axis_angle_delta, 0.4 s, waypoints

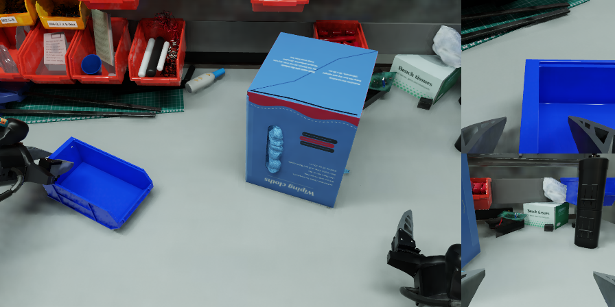R 436 -276 88, 98 -18 -9, -19 -98 -3, 76. L 552 387 49, 68 -31 -67, -41 -91 0, 45. Camera 69 30 647, 66 4 -75, 6 -100 0

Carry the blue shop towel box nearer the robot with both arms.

left position: -0.1 0.0 0.0; rotation: 0.24 0.86 -0.45 0.2; gripper: 4.9
